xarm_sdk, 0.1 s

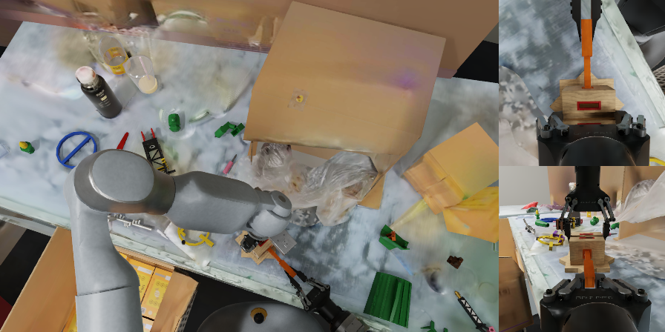R 245 -78 40, 73 63 -25, 65 -76 -2, 16. L 338 1 48, -1 2 -100, -65 76 2, 77. Camera 151 36 1158, 34 -1 -94, -4 -100 0
right.set_servo_cartesian([244.9, -78.3, 40.3, -176.5, -75.7, 37.2])
right.set_gripper_position(133)
left.set_servo_cartesian([337.6, 1.3, 48.0, 178.8, 0.5, -139.8])
left.set_gripper_position(639)

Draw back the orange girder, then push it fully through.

right.set_servo_cartesian([236.1, -85.3, 39.3, -176.3, -75.6, 36.9])
right.set_gripper_position(0)
left.set_servo_cartesian([339.7, 2.1, 48.3, 178.8, 0.8, -139.7])
left.set_gripper_position(288)
